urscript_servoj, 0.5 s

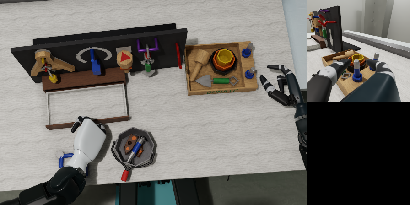R joints -30 -48 26 22 32 -5 -3, 573 -324 128, 65 76 -1, 76 -65 3, 29, tips -6 69 200, 0 114 198, -12 80 139, -35 88 135, -57 99 133. L joints -43 53 -69 -26 83 12 -34, 447 204 46, 46 26 -85, 73 -66 20, 19, tips -15 88 186, -7 160 172, 5 111 123, 28 117 119, 51 127 115. Camera 150 28 1231, 30 -2 -95, -6 -100 0
servoj([-0.5174, -0.8430, 0.4584, 0.3842, 0.5579, -0.0814, -0.0541]) # right
rq_move(178) # right
set_thumb([-0.006, 0.069, 0.200]) # right
set_index([0.000, 0.114, 0.198]) # right
set_middle([-0.012, 0.080, 0.139]) # right
set_ring([-0.035, 0.088, 0.135]) # right
set_little([-0.057, 0.099, 0.133]) # right
servoj([-0.7483, 0.9285, -1.1996, -0.4622, 1.4562, 0.2109, -0.5961]) # left
rq_move(206) # left
set_thumb([-0.015, 0.088, 0.186]) # left
set_index([-0.007, 0.160, 0.172]) # left
set_middle([0.005, 0.111, 0.123]) # left
set_ring([0.028, 0.117, 0.119]) # left
set_little([0.051, 0.127, 0.115]) # left

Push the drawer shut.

rq_move(163) # right
set_index([0.000, 0.114, 0.197]) # right
servoj([-0.7732, 0.9041, -1.1519, -0.3606, 1.4035, 0.1438, -0.5327]) # left
rq_move(255) # left
